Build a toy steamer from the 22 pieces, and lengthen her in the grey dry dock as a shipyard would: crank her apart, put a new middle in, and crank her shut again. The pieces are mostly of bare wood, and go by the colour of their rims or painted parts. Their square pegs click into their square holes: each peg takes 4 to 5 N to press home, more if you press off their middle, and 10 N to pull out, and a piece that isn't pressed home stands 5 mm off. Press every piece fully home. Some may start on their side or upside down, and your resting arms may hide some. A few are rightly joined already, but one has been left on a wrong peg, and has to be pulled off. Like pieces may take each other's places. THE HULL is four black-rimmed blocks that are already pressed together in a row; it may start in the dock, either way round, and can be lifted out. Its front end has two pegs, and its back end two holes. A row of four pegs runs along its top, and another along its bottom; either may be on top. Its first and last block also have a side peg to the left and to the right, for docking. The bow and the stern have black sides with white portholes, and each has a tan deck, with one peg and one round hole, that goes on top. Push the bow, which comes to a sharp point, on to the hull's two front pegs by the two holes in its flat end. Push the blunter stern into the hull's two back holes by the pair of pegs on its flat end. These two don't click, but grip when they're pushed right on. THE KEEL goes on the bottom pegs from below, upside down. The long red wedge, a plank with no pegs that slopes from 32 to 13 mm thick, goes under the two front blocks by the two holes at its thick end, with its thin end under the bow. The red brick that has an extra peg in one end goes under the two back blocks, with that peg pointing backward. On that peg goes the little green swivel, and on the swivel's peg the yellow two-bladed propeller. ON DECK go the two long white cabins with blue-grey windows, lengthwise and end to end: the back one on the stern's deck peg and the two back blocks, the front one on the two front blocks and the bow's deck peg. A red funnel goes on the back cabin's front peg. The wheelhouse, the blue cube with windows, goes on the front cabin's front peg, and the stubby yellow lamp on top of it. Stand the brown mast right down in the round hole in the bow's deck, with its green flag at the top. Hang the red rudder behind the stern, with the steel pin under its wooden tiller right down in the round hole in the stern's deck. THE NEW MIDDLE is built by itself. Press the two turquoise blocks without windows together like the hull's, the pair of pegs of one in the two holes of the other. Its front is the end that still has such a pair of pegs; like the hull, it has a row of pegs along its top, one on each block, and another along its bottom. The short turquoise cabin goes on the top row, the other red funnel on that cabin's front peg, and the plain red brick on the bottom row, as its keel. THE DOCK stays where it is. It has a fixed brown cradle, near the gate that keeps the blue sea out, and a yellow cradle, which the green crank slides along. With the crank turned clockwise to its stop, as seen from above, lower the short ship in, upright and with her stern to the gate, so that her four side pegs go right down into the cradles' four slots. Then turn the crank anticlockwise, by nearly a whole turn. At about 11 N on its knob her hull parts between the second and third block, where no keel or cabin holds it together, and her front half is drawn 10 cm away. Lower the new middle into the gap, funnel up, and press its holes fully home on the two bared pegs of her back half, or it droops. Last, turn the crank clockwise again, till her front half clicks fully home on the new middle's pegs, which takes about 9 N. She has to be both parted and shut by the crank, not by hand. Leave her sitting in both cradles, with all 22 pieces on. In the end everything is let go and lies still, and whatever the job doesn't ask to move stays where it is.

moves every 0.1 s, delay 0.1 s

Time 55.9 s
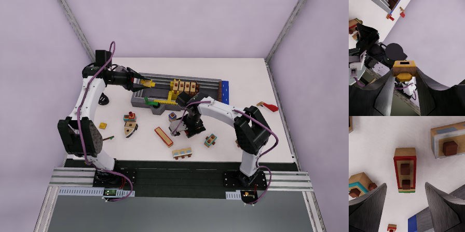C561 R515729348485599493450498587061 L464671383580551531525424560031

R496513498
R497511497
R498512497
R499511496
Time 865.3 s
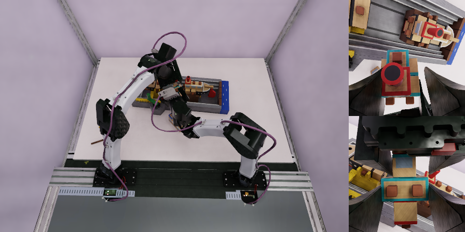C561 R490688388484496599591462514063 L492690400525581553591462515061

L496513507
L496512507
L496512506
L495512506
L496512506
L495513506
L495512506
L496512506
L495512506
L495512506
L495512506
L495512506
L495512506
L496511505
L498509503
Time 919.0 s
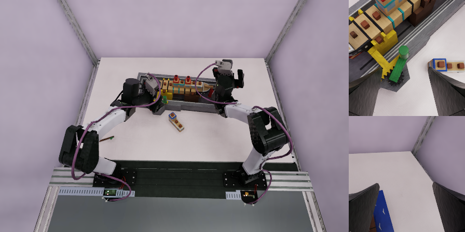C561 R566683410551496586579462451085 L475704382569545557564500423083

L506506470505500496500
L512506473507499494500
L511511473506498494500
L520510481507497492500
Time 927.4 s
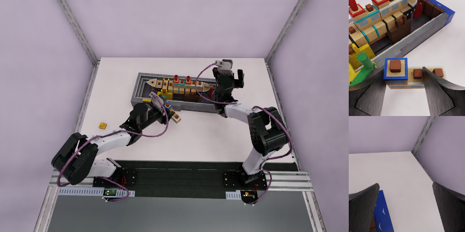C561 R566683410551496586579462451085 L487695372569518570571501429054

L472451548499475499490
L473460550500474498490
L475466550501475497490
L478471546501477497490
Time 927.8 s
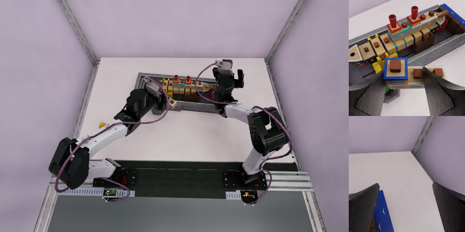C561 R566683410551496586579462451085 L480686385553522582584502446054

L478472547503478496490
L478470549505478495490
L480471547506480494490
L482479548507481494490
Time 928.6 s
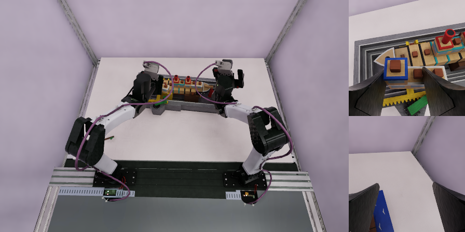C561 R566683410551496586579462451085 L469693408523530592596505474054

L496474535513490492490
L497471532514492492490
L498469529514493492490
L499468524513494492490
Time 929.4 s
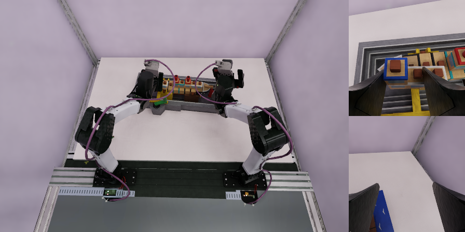C561 R566683410551496586579462451085 L468697415516528594598505481054

L498473522512495493490
L499470521512495493490
L500468519512496493490
L500466517512496493490
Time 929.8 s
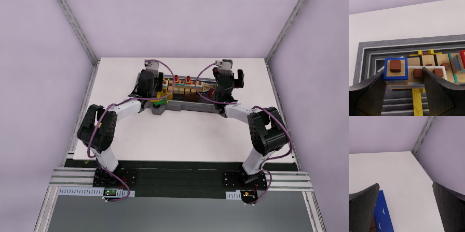C561 R566683410551496586579462451085 L467699417515528595598505483054

L500466516512496493490
L500467516511496493490
L500467516511496493490
L500467516511496493490
L500467516511496493490
L500467516511496493490
L500468515511496493490
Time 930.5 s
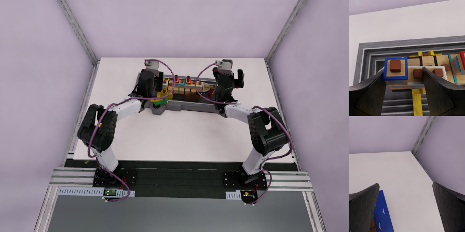C561 R566683410551496586579462451085 L467698418515528595598505483054

L500470514511497493490
L500473511511497494490
L499473511511497494490
L499473511511498494490
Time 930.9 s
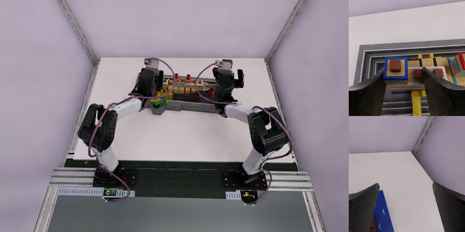C561 R566683410551496586579462451085 L467697418514528595599504484054

L500473511511498494490
L500473511511498494490
L500473511511498494490
L499473511511498494490
L499473511511498494490
L500473510511498494490
L500474510511498494490
L500473510511498494490
L500500500500500500490
hold
hold
hold
hold
L500500500
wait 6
L500493503503499498490
L500485506506499497490
L500480508508498496490
L500474510510498495490
L500474510510498495490
L500474510511498495490
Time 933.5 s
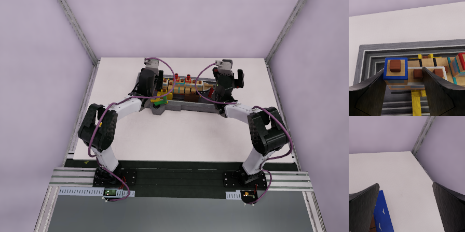C561 R566683410551496586579462451085 L467695419514525596599502485054

L500480507508499496490
L502494501
L503503498
L503506497497502501490
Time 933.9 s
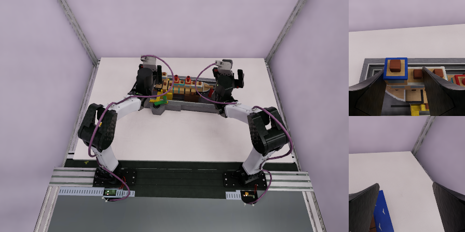C561 R566683410551496586579462451085 L466688422512514598599499488054

L503507496497502502490
L503508496496502502490
L503508496496502502490
L503508496496502502490
L503508496496502502490
L503508496496502502490
L503508496496502502490
L503507496497502502490
L503505497497502501490
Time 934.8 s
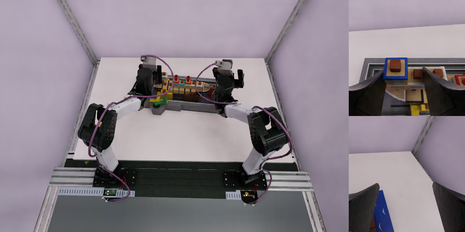C561 R566683410551496586579462451085 L466689422512516598599499488054

L503503498
L504502498
L504500498
L504499499
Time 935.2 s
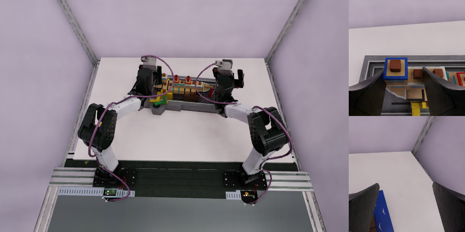C561 R566683410551496586579462451085 L466690422512518598599500488054

L504499499
L504499499
L504499499
L504500499
L504499499
L504499499
L506503499501501500490
L508506499
L512509498
L513511498
L516512496502500499490
L517511495503500499490
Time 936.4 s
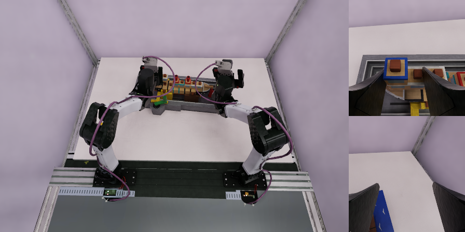C561 R566683410551496586579462451085 L468693422512518598599500488054

L515512496503500499490
L514513495503500499490
L509513495
L505512495
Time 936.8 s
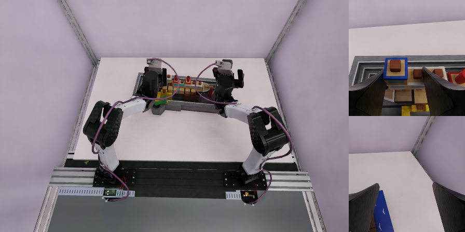C561 R566683410551496586579462451085 L473694422513515598599499487054

L502510495
L500510495
L500511494
L501512494
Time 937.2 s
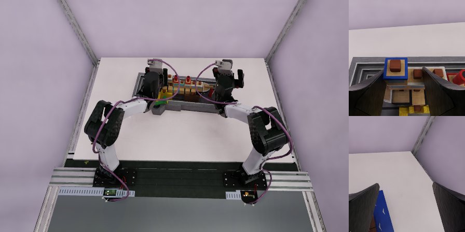C561 R566683410551496586579462451085 L473693422513513598599499488054

L501512494
L501512494
L501512494
L501512494
L501512494
L501511495
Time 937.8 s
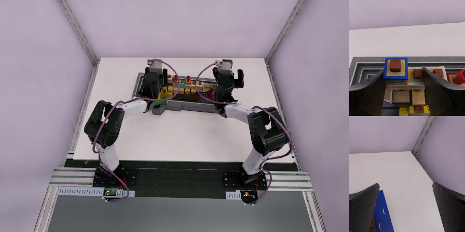C561 R566683410551496586579462451085 L473694421512514598599499488054

L501507497
L501502499
hold
hold
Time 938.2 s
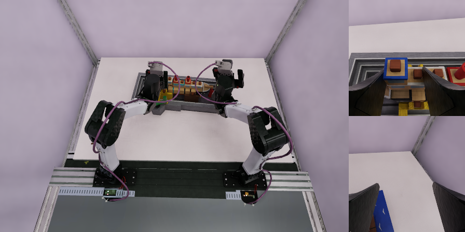C561 R566683410551496586579462451085 L473696420512515598599499488054

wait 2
L501501499
L503502498499501500490
L502502498
L502502499
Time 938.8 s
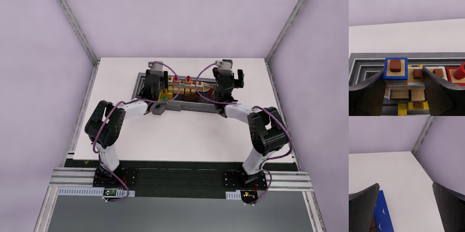C561 R566683410551496586579462451085 L474696420513514598599499487054

hold
hold
hold
hold
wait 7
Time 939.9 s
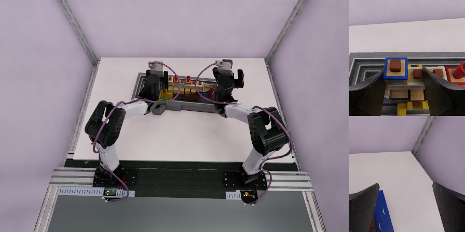C561 R566683410551496586579462451085 L474696420513515598599499487054

hold
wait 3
L501502500
L500505500499500500490
L500506501
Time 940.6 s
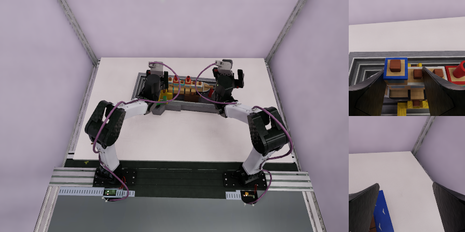C561 R566683410551496586579462451085 L474697420513516598599499487054

L500506501
L500506501499500501490
L500506501
L500506501
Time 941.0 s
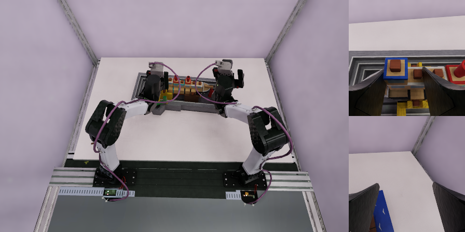C561 R566683410551496586579462451085 L474698420513516598599499487054

L500506500
L500507500
L499506500
L499505500
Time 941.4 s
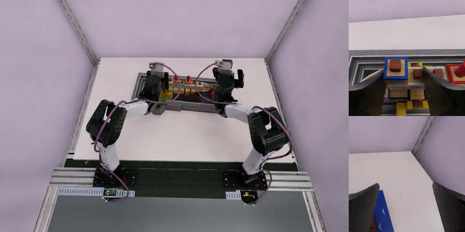C561 R566683410551496586579462451085 L474699420513517598599499487054

L499503500
L499503500
L499503500
L499503500
L499503500
L499503500
L499503500
L499503500
L500503500
L500503500
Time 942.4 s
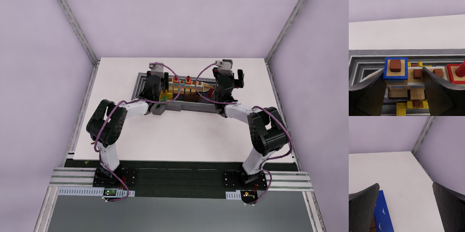C561 R566683410551496586579462451085 L474699420513516598599499487054

L500503500
L500503500
L500503500
L500503499
L497561477480504510490
L493619454461508520490
L492620453460508520490
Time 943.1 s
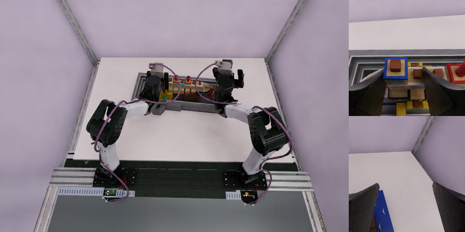C561 R566683410551496586579462451085 L474700420513515598599499487054

L492618453460507521490
L491613453460507520490
L491613453460507520490
L491613453460507520490
L491613453460507520490
L491613453460507520490
L491613453460507520490
L493604458463507518490
L494595463467506517490
L496536484487502507490
L498477505507498496490
L499487503503499498490
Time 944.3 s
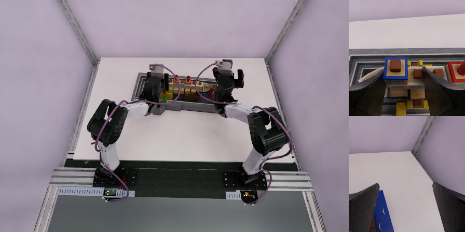C561 R566683410551496586579462451085 L474701420513516598599499487054

L499499500499500500490
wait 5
L500500500
hold
hold
L500500498500500500514
L500500496
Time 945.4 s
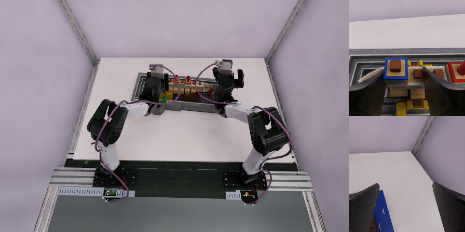C561 R566683410551496586579462451085 L474701420513516598599499487054

L499498487500500500516
L497497480500500500505
L496498480
L497497478
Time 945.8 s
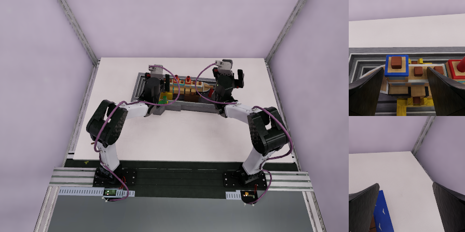C561 R566683410551496586579462451085 L474701417514515598599499486069

L498496481
L497496481
L496495483
L495491486
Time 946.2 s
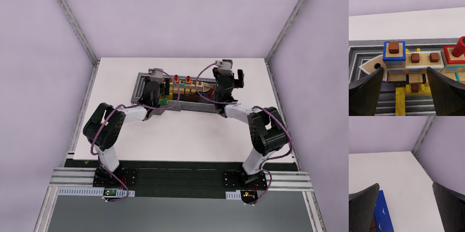C561 R566683410551496586579462451085 L474704412516519597599500484069

L494483490503497499500
L495479491505497498500
L495480490505497498500
L494482491504497498500
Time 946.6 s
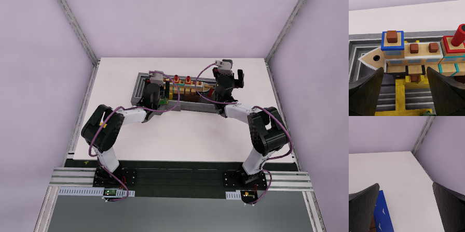C561 R566683410551496586579462451085 L474704410516520597599501484069

L495482494504497498500
L495480497505497498500
L495481498505496498500
L495482498505496498500
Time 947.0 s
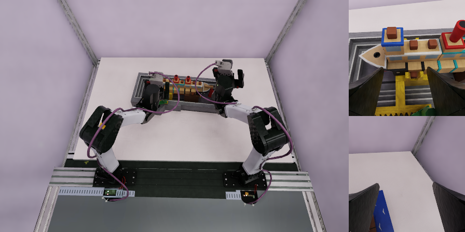C561 R566683410551496586579462451085 L473704408516520597599501483069

L495482498505497498500
L496482498505497498500
L495482499505497498500
L495482499505497497500
L496482499505497497500
L496482499505497497500
L495482499505497498500
L495482499505497498500
L495482499505497498500
L496482499505497498500
L496483499505497497500
L496484499504497497500
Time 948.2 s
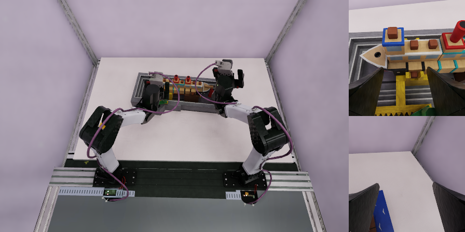C561 R566683410551496586579462451085 L473703408515520597599501484069

L497486499504498498500
L497487499504498498500
L497487499504498498500
L497487499504498498500
L497486499504498498500
L497486499504498498500
L498486500504498498500
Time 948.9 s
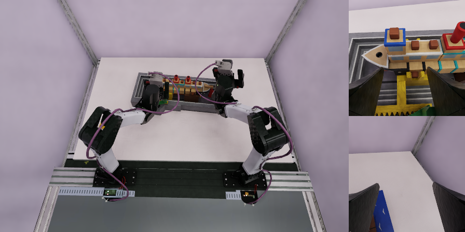C561 R566683410551496586579462451085 L473702408515519597599501485069

L499489500503498498500
L499491500503498498500
L499491500503499498500
L500491501503499498500
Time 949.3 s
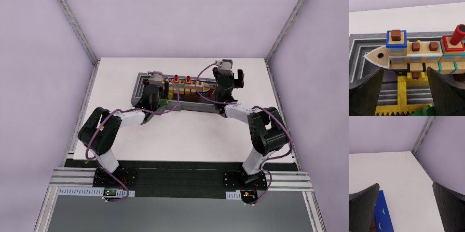C561 R566683410551496586579462451085 L472701408514519597599501485069

L500491501503499498500
L500491501503499498500
L500491501503499498500
L499491501503499498500
L500491501503499498500
L500492500
L500494500
